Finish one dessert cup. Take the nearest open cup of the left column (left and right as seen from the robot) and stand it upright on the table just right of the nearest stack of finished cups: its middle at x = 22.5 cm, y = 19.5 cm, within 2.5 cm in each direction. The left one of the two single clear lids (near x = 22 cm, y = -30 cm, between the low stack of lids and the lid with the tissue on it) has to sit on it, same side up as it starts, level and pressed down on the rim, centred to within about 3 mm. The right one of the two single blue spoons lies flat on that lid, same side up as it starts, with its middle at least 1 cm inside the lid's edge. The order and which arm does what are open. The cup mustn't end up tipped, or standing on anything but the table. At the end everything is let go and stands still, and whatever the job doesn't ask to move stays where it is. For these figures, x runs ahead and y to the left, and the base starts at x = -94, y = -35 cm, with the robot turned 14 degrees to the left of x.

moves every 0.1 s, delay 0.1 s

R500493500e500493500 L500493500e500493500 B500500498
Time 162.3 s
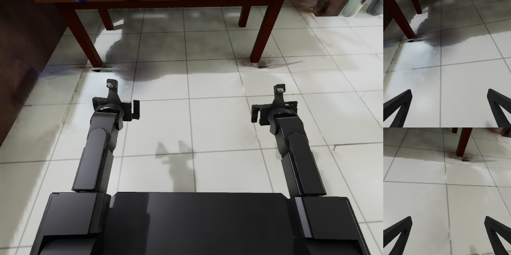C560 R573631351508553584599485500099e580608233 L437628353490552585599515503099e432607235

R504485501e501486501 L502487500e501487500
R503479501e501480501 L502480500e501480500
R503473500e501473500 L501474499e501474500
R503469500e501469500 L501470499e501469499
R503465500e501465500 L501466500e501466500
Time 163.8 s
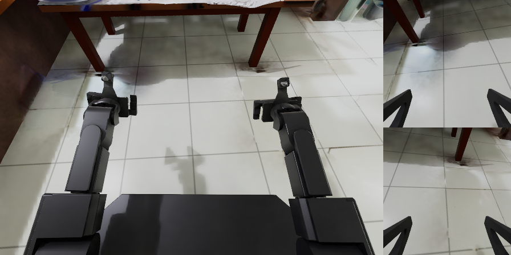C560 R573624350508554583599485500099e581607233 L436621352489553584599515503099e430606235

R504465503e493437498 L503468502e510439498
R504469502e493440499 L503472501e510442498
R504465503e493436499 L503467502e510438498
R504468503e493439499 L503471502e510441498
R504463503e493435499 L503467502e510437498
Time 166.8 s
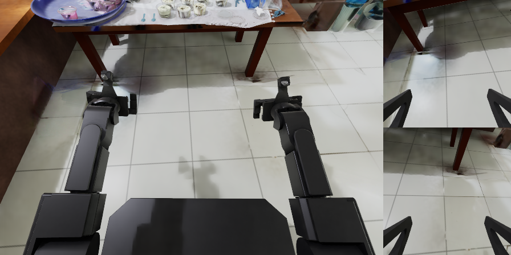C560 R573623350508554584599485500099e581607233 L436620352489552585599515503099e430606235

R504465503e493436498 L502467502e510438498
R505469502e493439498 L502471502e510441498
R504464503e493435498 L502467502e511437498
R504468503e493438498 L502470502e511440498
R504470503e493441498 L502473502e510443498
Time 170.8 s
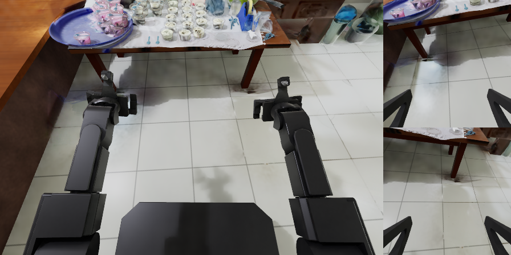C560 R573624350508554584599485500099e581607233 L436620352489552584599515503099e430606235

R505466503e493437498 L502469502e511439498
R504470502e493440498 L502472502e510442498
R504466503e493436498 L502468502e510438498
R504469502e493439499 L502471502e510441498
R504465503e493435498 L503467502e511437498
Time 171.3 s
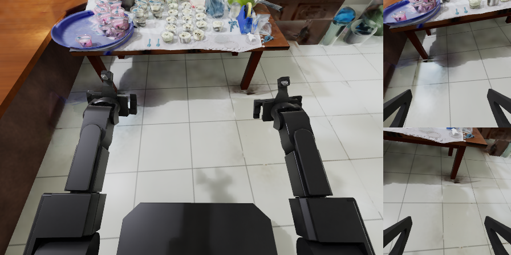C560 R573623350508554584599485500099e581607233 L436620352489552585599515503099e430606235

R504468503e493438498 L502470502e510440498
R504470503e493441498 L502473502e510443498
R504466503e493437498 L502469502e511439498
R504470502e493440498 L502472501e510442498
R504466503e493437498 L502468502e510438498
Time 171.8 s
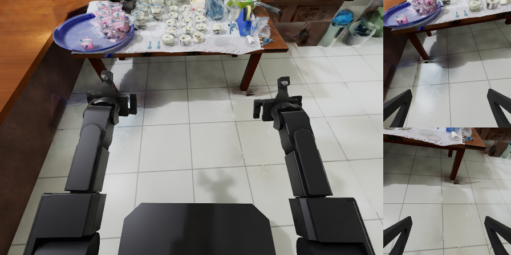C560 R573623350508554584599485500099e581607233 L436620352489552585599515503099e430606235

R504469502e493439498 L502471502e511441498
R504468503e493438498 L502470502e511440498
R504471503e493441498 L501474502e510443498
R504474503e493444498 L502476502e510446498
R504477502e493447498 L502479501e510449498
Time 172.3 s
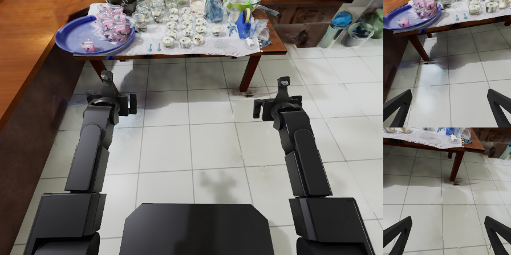C560 R573623350508553584599485500099e581607233 L436620353489551585599515503099e430606235

R504481501e493450499 L502481501e510452498
R504482501e494453498 L501482500e509455498
R503483500e495456499 L502483500e509457498
R503482500e495459499 L502483500e509460498
R503482500e495462499 L501484500e508463498
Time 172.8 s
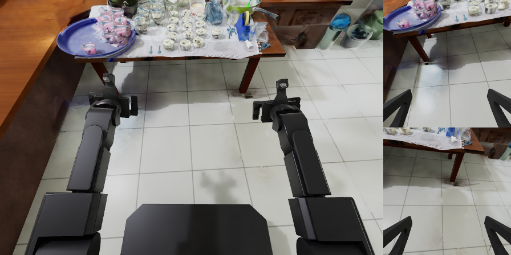C560 R573626351508553584599485500099e581607233 L437623353490552585599515503099e430606235

R502483500e495465499 L499483499e506465498
R500483500e495468499 L498483499e504468498
R499484500e495471499 L498483500e504471498
R498483500e495474499 L500484500e504474499
R498484499e497476499 L500484500e502476499
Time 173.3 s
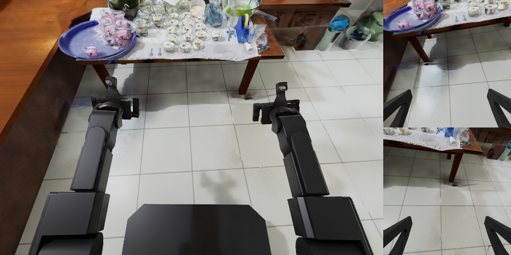C560 R574629351508553584599484500099e581608233 L437626353490552585599515503099e431607235

R499483500e498479499 L500483499e501479499
R499484500e499482500 L499484500e500482499
R499487500e499485500 L500486500e500485499
R499490500e499488500 L499489500e500488499
R499492500e499491500 L500492500
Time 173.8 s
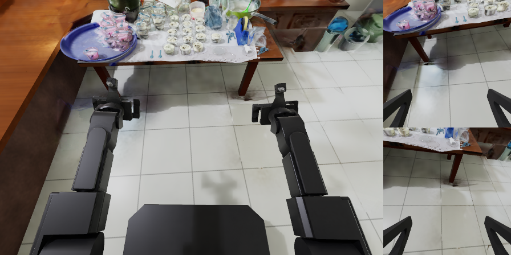C560 R574630351508553584599485500099e580608233 L437627353490552585599515503099e432607235

R499495500 L500495500
R499498501 L500498500
hold
hold
R502501495498498499500 L504500495497501500500
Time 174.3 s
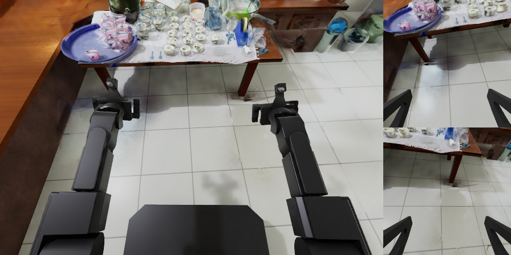C560 R574630351508553584599485500099e581608233 L437627353490552585599515503099e432607235

R505502490496495498500 L509502490493502500500
R513502483493492496500 L518501484490503499500
R522502476491490494500 L525503478486505499500
R526499474492488492500 L532503475485506499500
R523499473491487492500 L533502475484507499500
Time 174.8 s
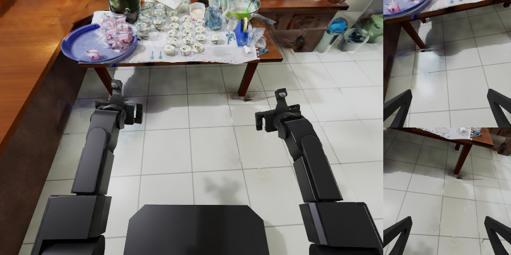C560 R576634344500563577597481515099e588605229 L441630346492568573599515497099e433607234

R522500472491488492500 L534501476484507498500
R522499473491487493500 L533501476484506498500
R521500473490487493500 L534502476484506498500
R524500474490488492500 L535501478485507497500
R521500473490487493500 L535501480485507497500
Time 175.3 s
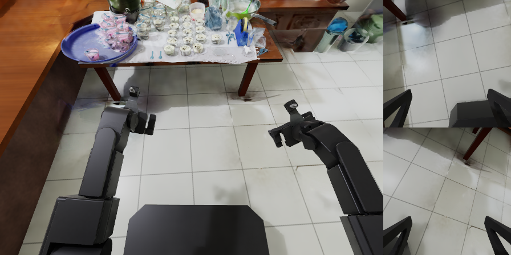C560 R586637330492577563589477540099e605597224 L454634332498589546598510485099e435608235

R519501472490486493500 L534501481484506498500
R520502472490486492500 L537499484484506498500
R520503472489487492500 L537499487485507498500
R518503475490489494500 L532502486490510502500e420456568
R516503478492490495500 L514508482493512511500e443461556
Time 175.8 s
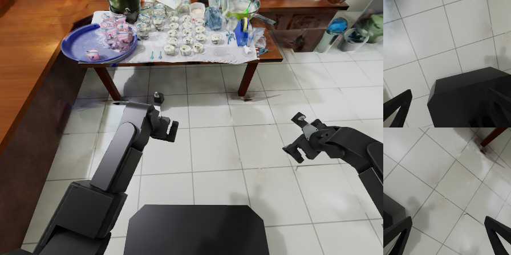C560 R593640317488588545574477563099e619587222 L474635321509598519597495477099e432605244

R515504479492491495500 L525510478495512506500
R516505478491492495500 L539508479496512501500
R517505479491492495500 L538506481496510501500e509493524
R518505479491492495500 L536504486498510502500e511491528
R513503485494496497500 L523501494500507501500
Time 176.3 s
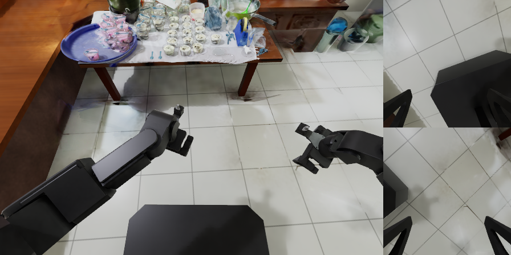C560 R599641308489594532561482577099e626579222 L486639312503599510592501462099e422596261

R513503486495495496500 L524504491498507501500
R512504481493493496500 L528507488497508502500e516496518
R518504478491492495500 L538506487497509501500
R515502485494495496500 L524503494499506501500
R514502486494495496500 L522504493499506501500e514493519
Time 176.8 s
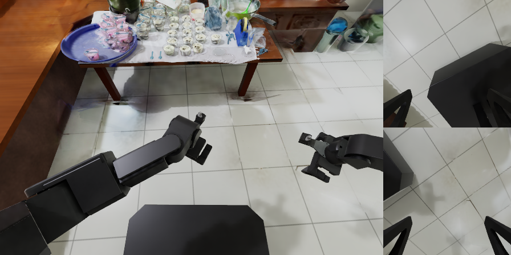C560 R603643301491597521551487585099e630574222 L500641307504600507587500451099e429595269

R513503482493493496500 L526507490498507503500e518491523
R518503481492492495500 L530506491498510504500
R515500488495495496500 L524504493499506501500
R513500491496497497500 L518504493499505501500
R511500489495495497500 L515506493498505502500e514488520
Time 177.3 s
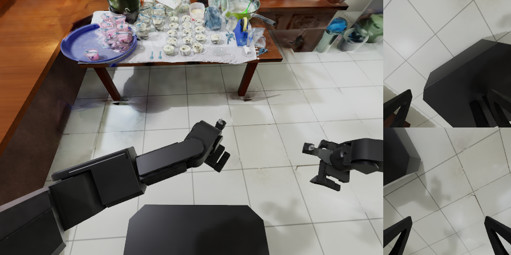C560 R606646294494599510541493591099e633570223 L513643302503600504582499443099e439594275

R513500489495495496500 L518506493499505503500e517485525
R513498493497497496500 L516500500502506503500
R511497496498497497500 L513502498500504501500
R510497497498497497500 L507505496499503502500e509489514
R510497498498498497500 L505504496499503502500e508486518
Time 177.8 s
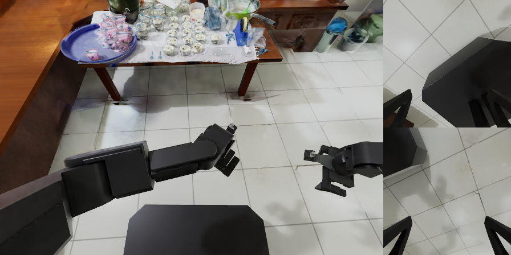C560 R608647289496600503535498594099e634568224 L520645299502600501579499438099e445591281

R510496499499498498500 L504500502502504502500
R510496499499499498500 L506500500
R511497498498499497500 L506503496499502502500e510489513
R509497498498498498500 L507503496499502502500e511485516
R508496500 L503500503502503502500
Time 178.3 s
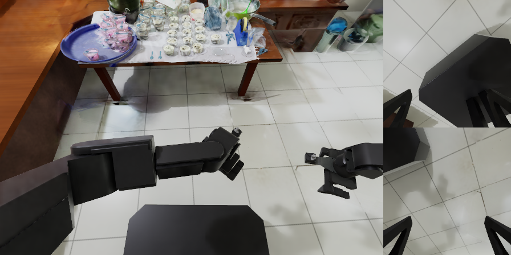C560 R610648287497600500532501595099e635568224 L523646297501600499577498436099e449587286

R508495502 L500500503
R507495502 L497502499e501494505
R507495502 L497502499e501494505
R507495502 L497500502
R505496502 L497500502
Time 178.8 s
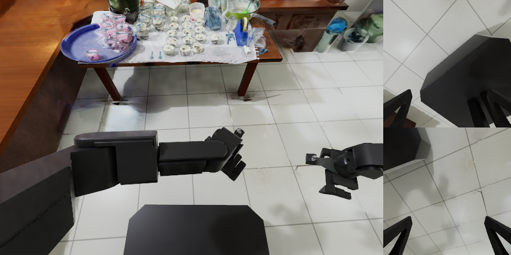C560 R611647287498600500531501595099e635567224 L524646297501600500576499435099e450585289

R502498501 L498500501
L498500501
hold
hold
hold
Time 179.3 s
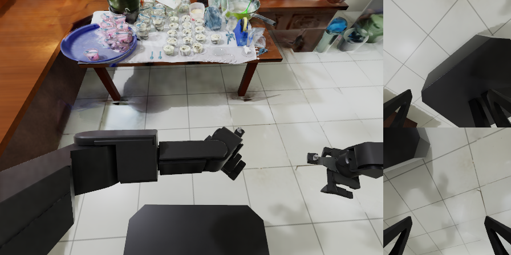C560 R612647287499600500531501595099e635566225 L524646298501600500575500434099e450584290

hold
B505501500
B510503500
B514504500
B518506500
B519507500
B520507500
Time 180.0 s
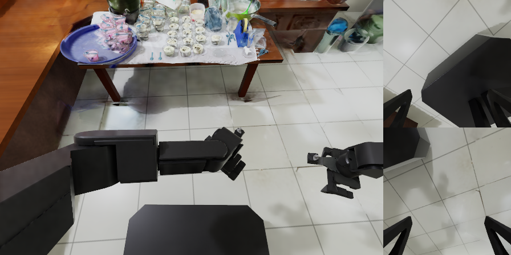C560 R612647287499600500531501595099e635566225 L524646298500600500575500434099e451584290

B520507500
B520507500
B520507500
B520507500
B519507500
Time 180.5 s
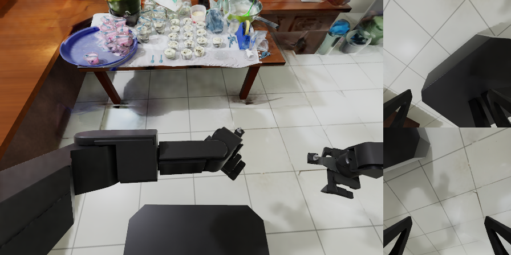C560 R612647287499600500531501595099e635566225 L524646298500600500575500434099e451584290

B519507500
B519507500
B519507500
B520507500
B520507500
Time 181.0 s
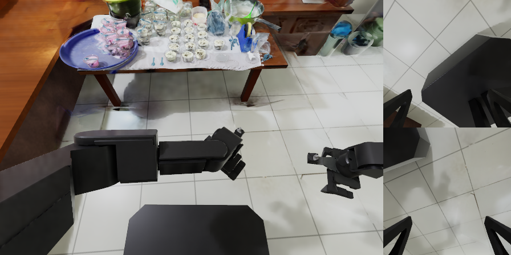C560 R612647287499600500531501595099e635566225 L524646298500600500575500434099e451584290

B520507500
B520507500
B520507500
B520507500
B520507500
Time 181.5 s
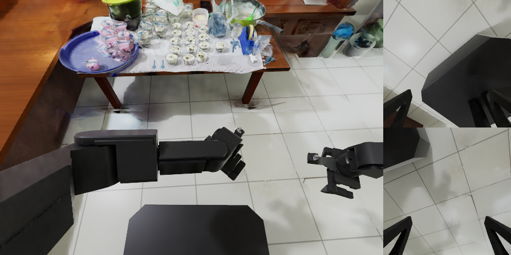C560 R612647287499600500531501595099e635566225 L524646298500600500575500434099e451584290

B519507500
B519507500
B519507500
B519507500
B520507500
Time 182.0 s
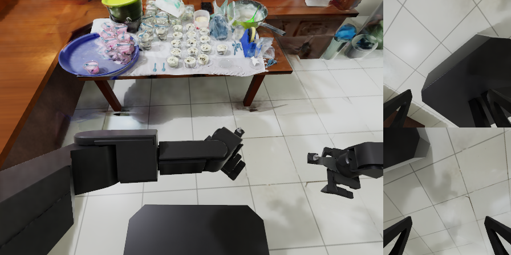C560 R612647287499600500531501595099e635566225 L524646298500600500575500434099e451584290

B520507500
B520507500
B520507500
B520507500
B520507500
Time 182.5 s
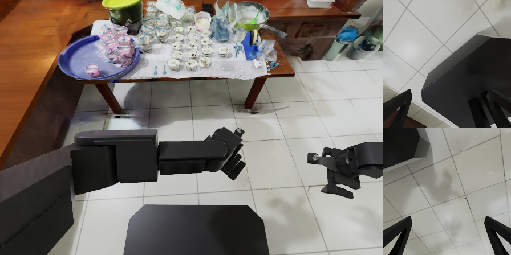C560 R612647287499600500531501595099e635566225 L524646298500600500575500434099e451584290

B520507500
B519507500
B519507500
B519507500
B519507500
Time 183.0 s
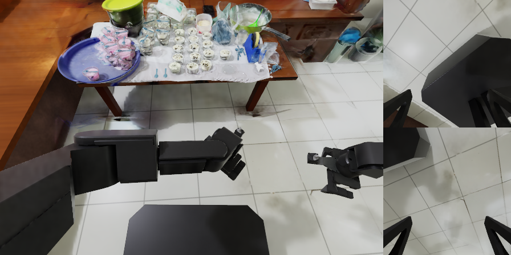C560 R612647287499600500531501595099e635566225 L524646298500600500575500434099e451584290

B520507500
B520507500
B520507500
B520507500
B520507500
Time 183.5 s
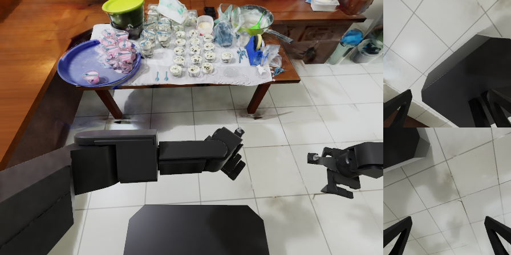C560 R612647287499600500531501595099e635566225 L524646298500600500575500434099e451584290

B519507500
B519507500
B519507500
B519507500
B520507500
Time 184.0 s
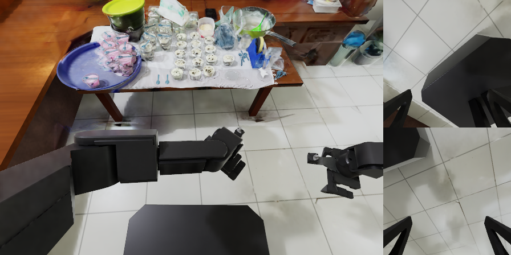C560 R612647287499600500531501595099e635566225 L524646298500600500575500434099e451584290

B520507500
B520507500
B520507500
B520507500
B520507500
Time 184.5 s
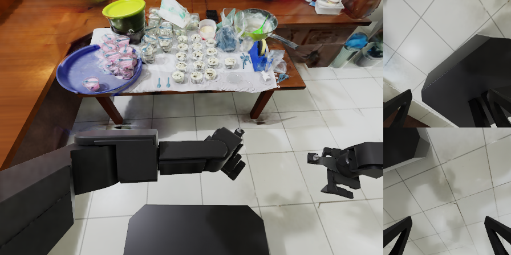C560 R612647287499600500531501595099e635566225 L524646298500600500575500434099e451584290

B519507500
B519507500
B519507500
B519507500
B520507500
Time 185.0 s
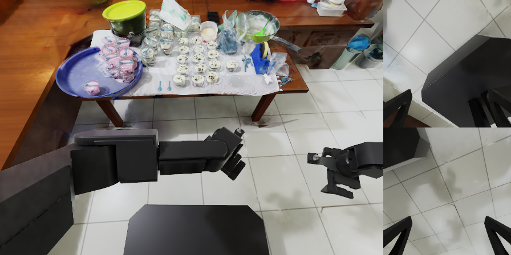C560 R612647287499600500531501595099e635566225 L524646298500600500575500434099e451584290

B520507500
B520507500
B520508500
B520508500
B520507500
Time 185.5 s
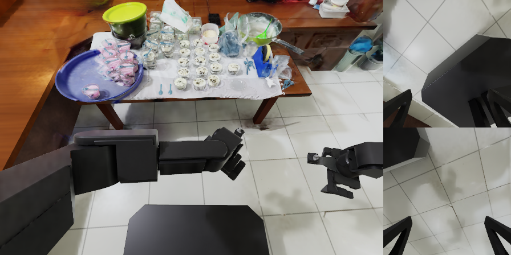C560 R612647287499600500531501595099e636566225 L524646298500600500575500434099e451584290

B520507500
B519507500
B519507500
B519507500
B519507500
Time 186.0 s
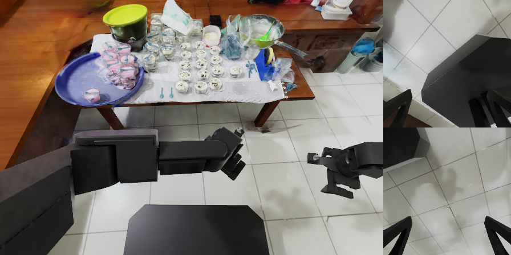C560 R612647287499600500531501595099e635566225 L524646298500600500575500434099e451584290

B520507500
B520507500
B520507500
B520507500
B520507500
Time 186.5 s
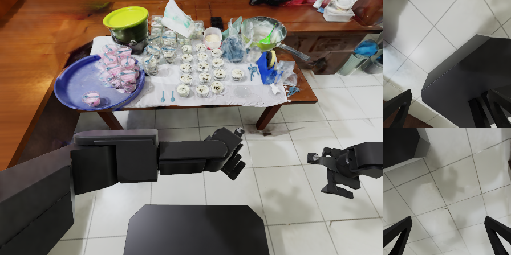C560 R612647287499600500531501595099e635566225 L524646298500600500575500434099e451584290

B519507500
B519507500
B519507500
B520507500
B520507500
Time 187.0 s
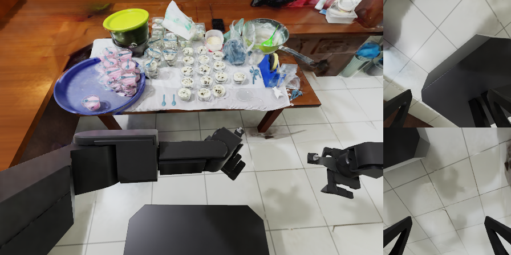C560 R612647287499600500531501595099e635566225 L524646298500600500575500434099e451584290

B520507500
B520507500
B520507500
B519507500
B519507500
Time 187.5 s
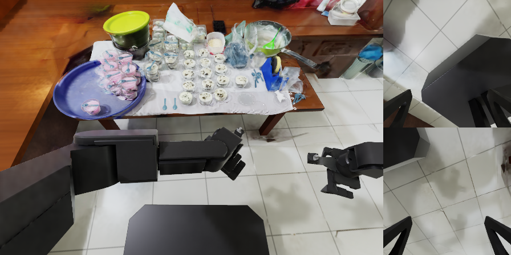C560 R612647287499600500531501595099e635566225 L524646298500600500575500434099e451584290

B519507500
B520507500
B520507500
B520507500
B520507500
